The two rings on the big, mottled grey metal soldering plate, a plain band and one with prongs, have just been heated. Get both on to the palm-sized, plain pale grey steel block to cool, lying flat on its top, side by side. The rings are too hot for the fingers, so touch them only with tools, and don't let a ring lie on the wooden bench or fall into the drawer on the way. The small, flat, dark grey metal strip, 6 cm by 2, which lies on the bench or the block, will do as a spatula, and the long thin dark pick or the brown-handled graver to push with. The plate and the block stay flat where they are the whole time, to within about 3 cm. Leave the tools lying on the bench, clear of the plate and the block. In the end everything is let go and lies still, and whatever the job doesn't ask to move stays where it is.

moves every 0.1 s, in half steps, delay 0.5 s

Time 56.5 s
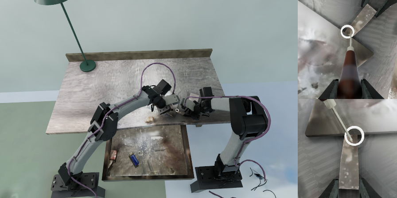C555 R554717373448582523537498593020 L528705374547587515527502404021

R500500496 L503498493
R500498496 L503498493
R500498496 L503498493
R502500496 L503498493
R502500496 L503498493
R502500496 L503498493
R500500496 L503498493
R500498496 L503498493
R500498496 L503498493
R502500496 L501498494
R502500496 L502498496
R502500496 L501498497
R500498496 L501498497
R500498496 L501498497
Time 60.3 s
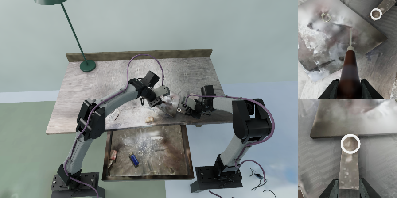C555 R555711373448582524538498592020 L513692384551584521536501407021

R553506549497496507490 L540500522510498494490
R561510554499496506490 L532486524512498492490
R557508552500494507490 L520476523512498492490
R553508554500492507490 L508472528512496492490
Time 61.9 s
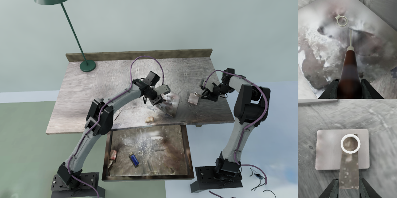C555 R583706398447581525541499591020 L517704390550584520538499408021

R505528508492500484490 L498490511
R499524510494500490490 L495500508
R497522507494500494490 L496500505
R497518507 L496500505
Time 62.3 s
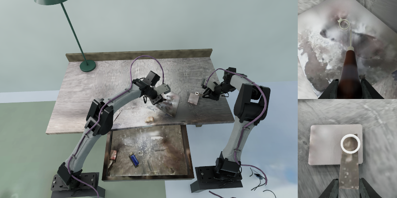C555 R585706399448582524540499591020 L518703392551583522539501408021

R496516509 L496500505
R495514510 L496500505
R495514510 L496500505
R494514509 L496500505
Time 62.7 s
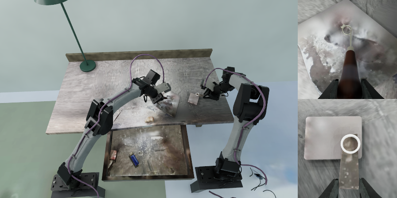C555 R586708399454586522540498592020 L519701392552582523539502408021

R494514509 L496500505
R494514509 L496500505
R494514509 L496500505
R494514509 L496500505
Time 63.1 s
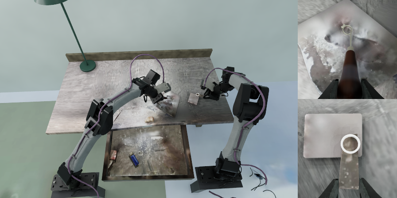C555 R587708399455587521540498592020 L519701392552582524539502408021

R494514509 L498500504
R493512507 L496500505
R493506504 L498502504
R494500506 L497502502
R494500506 L497502502
R494500506 L497504502
R493502504 L497504502
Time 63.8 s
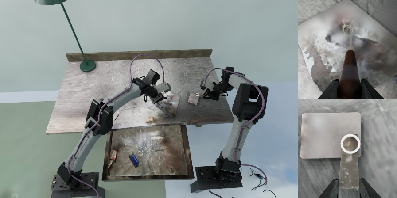C555 R587710400455587520540500592020 L518701393552582524539502408021

R493502504 L497504502
R493502504 L498502501
R495502503
R495502503
R496500505
R496500505 L498504501
R496500505 L498504501
R495502503 L497504499
R495502503 L497506499
R495502503 L497506499
R497500502 L497506499
R498500504 L497506499
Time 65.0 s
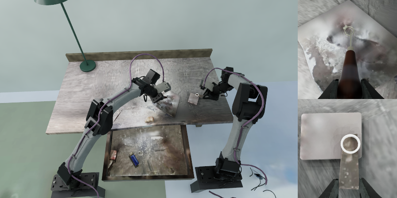C555 R586710400455587520540500592020 L518701393552582524539503408021

R498500504 L497506499
R498500504 L499506498
R498498504 L499506498
R498498504 L499504498
R498498504
R497498502
R496502500
R495506496
R494510494499500503490
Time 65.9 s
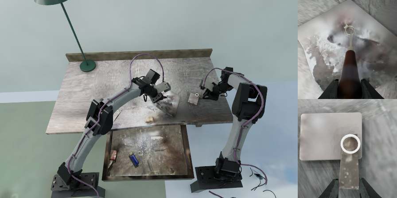C555 R586710400455587520540500592020 L518701393552582524539502408021

R492514491
R491518487495500503490
R491520487495498503490
R492518488495498503490
R494520487495500503490
R494520487495500503490
R494520487495500503490
R494522487495500503490
